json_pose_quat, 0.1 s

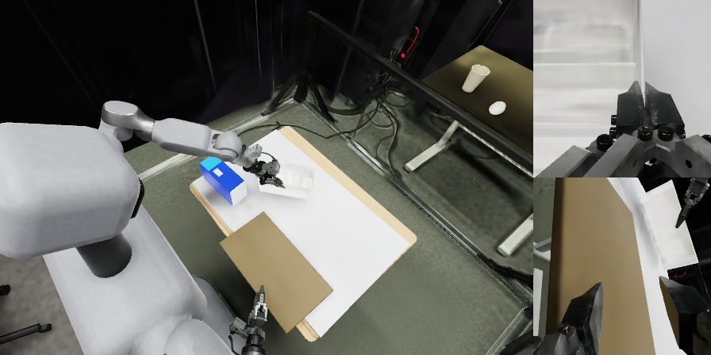R 229 -127 74, 68 68 -27, 39 -2 92, 43. L 554 117 97, 46 -54 -71, -78 -62 -4, 3. Camera 100 -319 1100, 36 43 -83, 77 -64 0
{"right": {"position": [0.229, -0.127, 0.074], "rotation": [0.147, 0.409, 0.683, 0.587], "gripper": 0.043}, "left": {"position": [0.554, 0.117, 0.097], "rotation": [0.151, 0.828, -0.408, 0.353], "gripper": 0.003}}

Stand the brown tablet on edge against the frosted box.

{"right": {"position": [0.200, -0.135, 0.060], "rotation": [0.198, 0.359, 0.672, 0.616], "gripper": 0.044}, "left": {"position": [0.537, 0.099, 0.095], "rotation": [0.176, 0.792, -0.477, 0.339], "gripper": 0.000}}
